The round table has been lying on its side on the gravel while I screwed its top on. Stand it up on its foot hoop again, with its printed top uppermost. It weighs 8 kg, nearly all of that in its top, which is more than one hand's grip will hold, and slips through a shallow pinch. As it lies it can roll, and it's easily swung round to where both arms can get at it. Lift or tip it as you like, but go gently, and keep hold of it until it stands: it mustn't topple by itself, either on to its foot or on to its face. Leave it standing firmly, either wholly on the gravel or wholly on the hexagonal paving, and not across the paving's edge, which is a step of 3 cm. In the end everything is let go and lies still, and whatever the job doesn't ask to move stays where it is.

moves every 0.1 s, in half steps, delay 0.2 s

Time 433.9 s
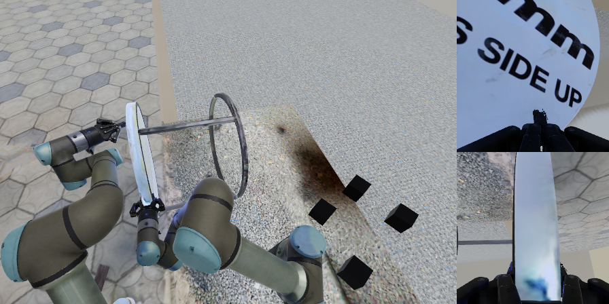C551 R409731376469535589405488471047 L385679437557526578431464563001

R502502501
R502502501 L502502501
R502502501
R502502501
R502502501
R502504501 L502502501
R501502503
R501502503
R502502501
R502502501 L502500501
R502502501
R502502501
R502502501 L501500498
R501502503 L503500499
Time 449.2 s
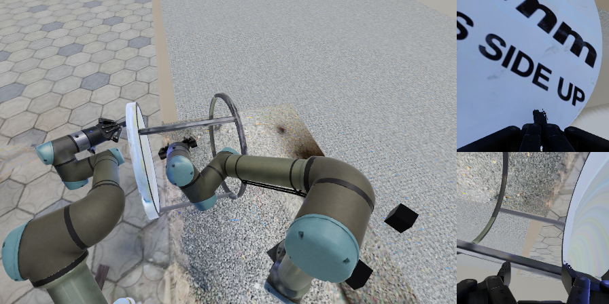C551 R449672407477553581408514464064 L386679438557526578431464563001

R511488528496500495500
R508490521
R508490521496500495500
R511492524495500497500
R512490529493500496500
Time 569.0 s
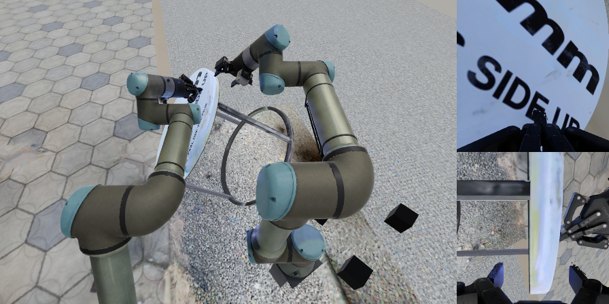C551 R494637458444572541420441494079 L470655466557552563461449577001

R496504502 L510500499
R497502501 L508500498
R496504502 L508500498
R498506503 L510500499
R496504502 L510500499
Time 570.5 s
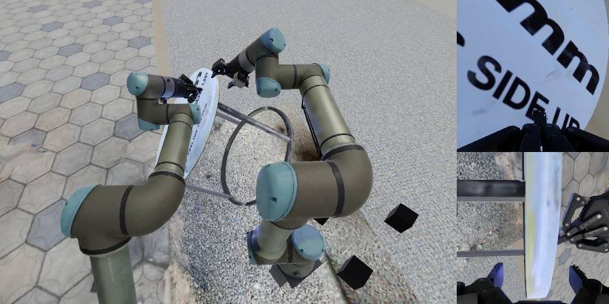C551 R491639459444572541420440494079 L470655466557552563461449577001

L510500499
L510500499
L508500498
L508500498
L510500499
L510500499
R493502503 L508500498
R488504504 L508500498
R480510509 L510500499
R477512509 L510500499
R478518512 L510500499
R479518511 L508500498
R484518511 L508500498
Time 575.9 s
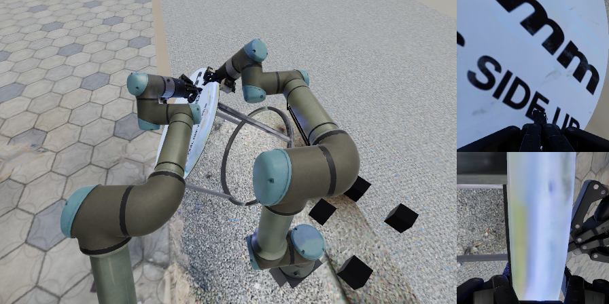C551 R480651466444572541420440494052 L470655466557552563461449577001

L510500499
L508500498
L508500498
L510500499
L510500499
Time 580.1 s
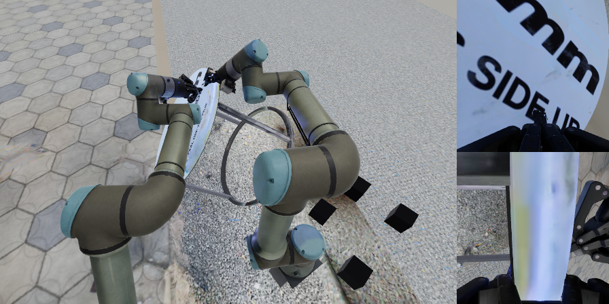C551 R480651466444572541420440494047 L470655466557552563461449577001

L508500498
L508500498
L508500498
L508500498
R500500500500500500495 L508500498
L508500498
L508500498
L508500498
L508500498
L508500498
L508500498
L508500498
L508500498
R500500500500500500486 L508500498
L508500498
L508500498
L508500498
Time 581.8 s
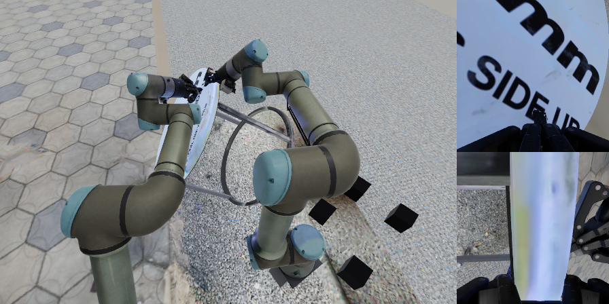C551 R480651466444572541420440494047 L470655466557552563461449577001

L508500498
L508500498
L508500498
L508500498
L508500498
L508500498
L508500498
L508500498
L508500498
L508500498
L508500498
L508500498
L508500498
L508500498
L508500498
L508500498
L508500498
L508500498
L508500498
L508500498
L508500498
L508500498
L508500498
R503500499 L508500498
L508500498499504502500
L510500499
R504500500 L509500501
R506500502 L509500501
R508500503 L509500501
R508500503 L509502501
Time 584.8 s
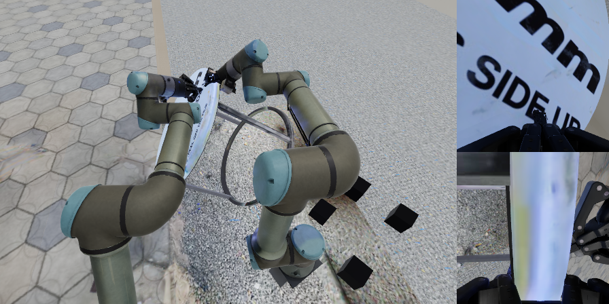C551 R480651466443572541420440494047 L470655465557553563462449577001

R511500502 L511502502
R512500503501500503490 L513500501
R515500502 L516500501
R515500502 L516500501
R516500501 L516500501
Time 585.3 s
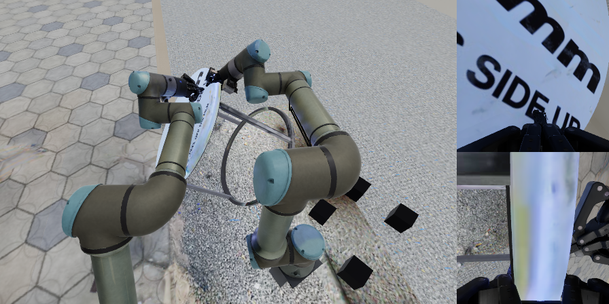C551 R482651466442571541421439494047 L472655466558553562462449578001

R518500502499500502490 L518500502
R518500502 L518500502
R518500502500500504490 L518500502
R518500502 L519500500
R519500503 L521500501
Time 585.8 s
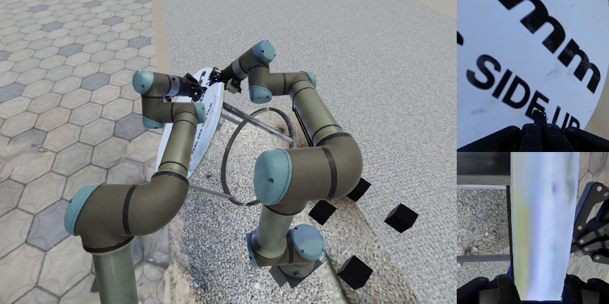C551 R485651466442570541422438494047 L475654466558553562462449578001

R518500502 L518500502499500502500
R519500503501500503490 L519500500
R518502502 L519500500
R518502502500500504490 L518500502
R518502502 L518500502
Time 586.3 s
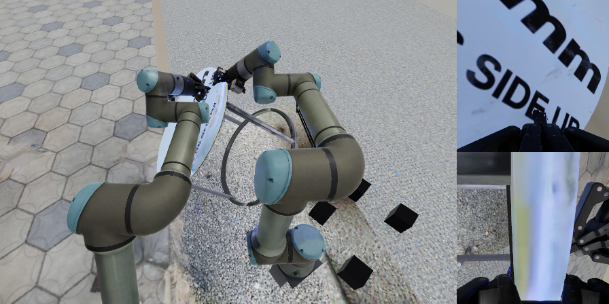C551 R489651467440569541423437493047 L479654466557553562463449578001

R519502503 L518500502
R513502501 L513500501
R513502501499500502490 L513500501501500503500
R513502501 L513500501
R512502503 L512500500
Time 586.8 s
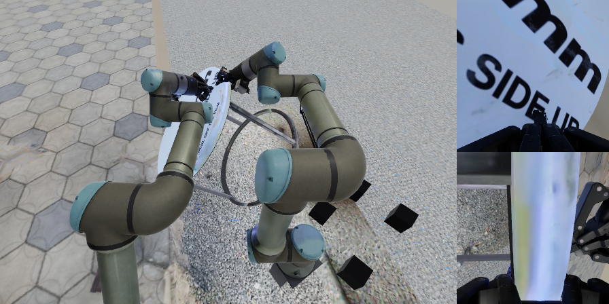C551 R493651467439568541424435494047 L482654467557554562463449578001

R509502501 L510500499
R511502502499502502490 L510500499
R513502501 L512500500
R509502501 L510500499
R509502501 L509500501
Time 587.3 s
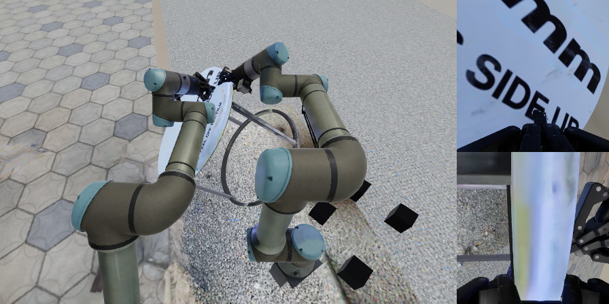C551 R495651467438567541425434494047 L484654467556554563463449577001

R509502501501500503490 L509502501
R509502501 L510500499
R508502503 L507500500
R506502502 L504502500
R506502502 L507502500
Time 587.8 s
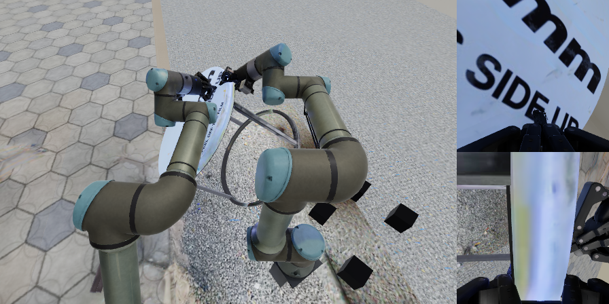C551 R496651467437566541426433494047 L486654467557554563463449578001

R506502502 L507502500
R508502503 L507502500
R508502503 L507502500
R509502501 L507502500
R509502501 L507502500
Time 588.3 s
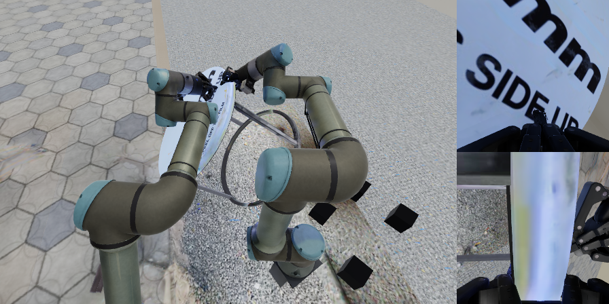C551 R497651467437566541426433494047 L487654467556554563463448577001

R509502501 L507502500
R506502502499500502490 L506502502
R506502502 L506502502
R506502502 L504502500
R503502502 L504502500
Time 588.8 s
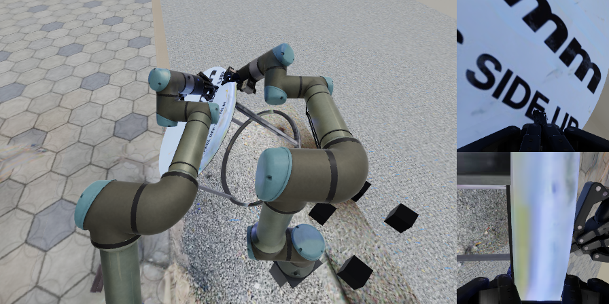C551 R498651467437566540426433494047 L488654467557554563463449577001

R503502502
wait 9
R503502502
R504502500
R506502502
R506502502
R508502503
R508502503
R512502503499500502490
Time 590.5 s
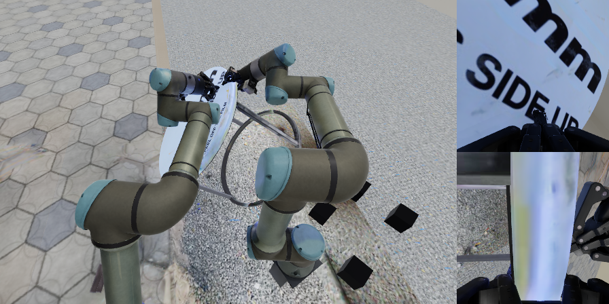C551 R499651467436566540426433494047 L489654467557554562463449578001

R513502501
R515502502
R513502501501502503490
R517504503
R519504503
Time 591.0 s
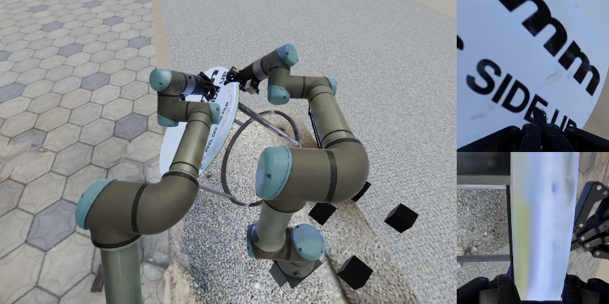C551 R501651467436565540427432494047 L489654467557554562463449578001

R519504503499500502490
R522504502
R519504503498500503490
R519504503
R519504503500500504490
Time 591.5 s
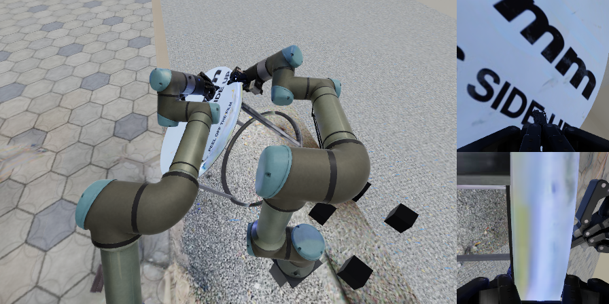C551 R505651468435564540428430494047 L489654467557554562463449578001

R519504503
R518504502
R518504502499500502490
R519504503
R519504503498502503490
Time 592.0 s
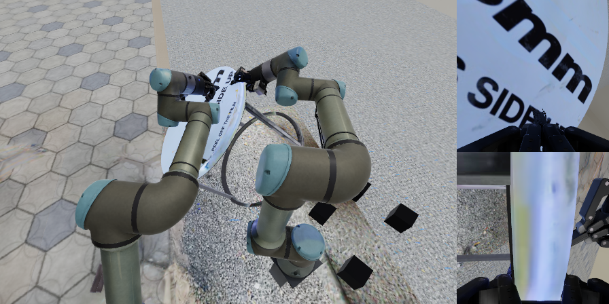C551 R509651468433562540430429494047 L489654467557554562463449578001

R513504501
R513504501
R512504500
R513504501
R513504501501500503490
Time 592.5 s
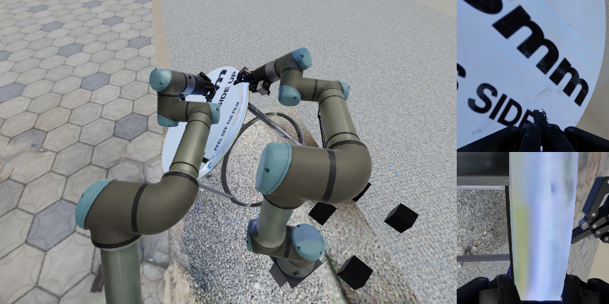C551 R511652468432562540431428495047 L488654467557554562463449578001

R512504503
R511504502
R506504502
R509504501
R511504502
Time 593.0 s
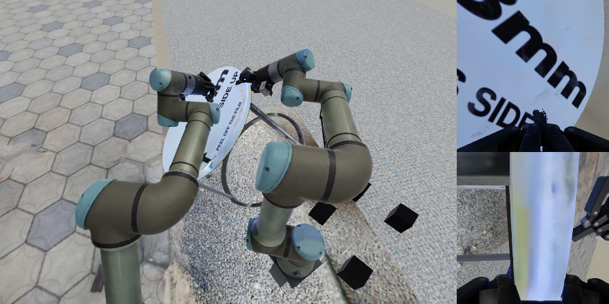C551 R513652468431561540432427494047 L488654467557554562463449578001

R511504502
R508504503
R506504502
R506504502499500502490
R508504503
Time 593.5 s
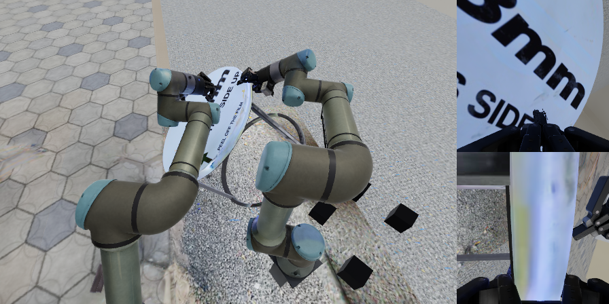C551 R514652468431561540432427494047 L488654467557554562463449578001

R509504501
R506504502
R506504502
R506504502
R509504501
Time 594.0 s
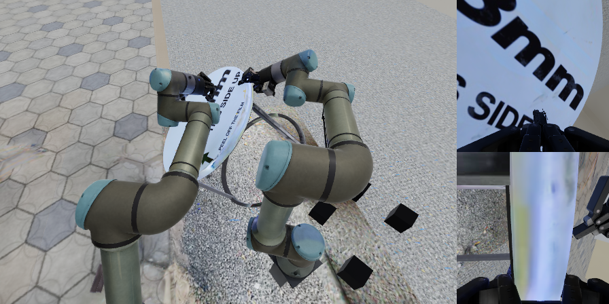C551 R516652468431560540433426494047 L488654467557554562463449578001

R508504503499500502490
R506504502
R506504502
R504504500
R504504500
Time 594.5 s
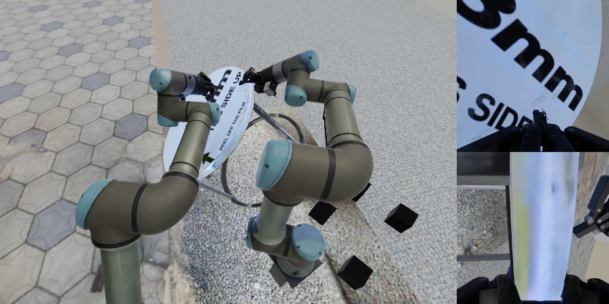C551 R517652469430560540433426494047 L488654467557554562463449578001

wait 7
L491502499
R503502502 L482504498
R506502502 L473506497
R506504502 L472510496
R506504502 L470510495
